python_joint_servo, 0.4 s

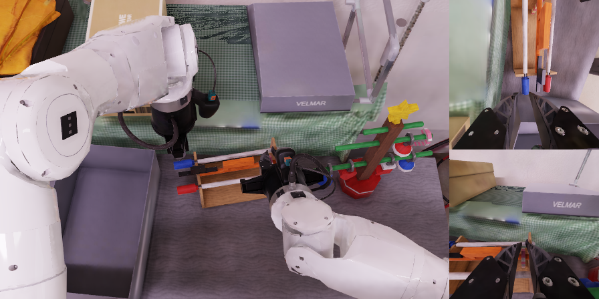R joints -56 -40 22 -126 79 18 -63, 438 -82 1, 82 15 -56, 18 -98 0, 14. L joints -30 -87 68 -74 -88 28 -57, 441 98 16, -19 -3 -98, -97 -18 19, 25. Camera 24 3 876, 44 0 -90, 1 -100 0
right.servo_j([-0.976, -0.692, 0.382, -2.198, 1.376, 0.309, -1.093])
right.gripper.move(0.014)
left.servo_j([-0.532, -1.512, 1.185, -1.284, -1.528, 0.497, -0.989])
left.gripper.move(0.025)

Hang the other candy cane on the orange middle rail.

right.servo_j([-0.996, -0.654, 0.380, -2.267, 1.371, 0.296, -1.127])
right.gripper.move(0.013)
